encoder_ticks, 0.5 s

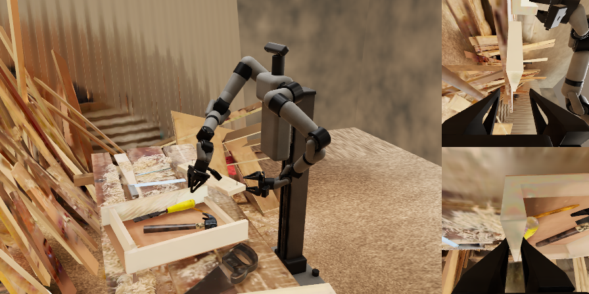R joints -38 -14 -60 -64 -90 -29 -66, 483 206 73, 44 8 -90, -11 99 4, 19. L joints 12 69 -79 -113 125 -43 -68, 192 112 14, 92 -39 0, 0 0 100, 55. Camera 927 1757 852, -33 -88 -34, -94 35 0
1621,1893,1366,1316,1027,1721,1293,19,2179,2831,1146,761,3468,1564,1278,55

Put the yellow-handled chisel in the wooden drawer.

1634,1952,1351,1231,1059,1759,1241,0,2179,2831,1146,761,3468,1564,1278,56
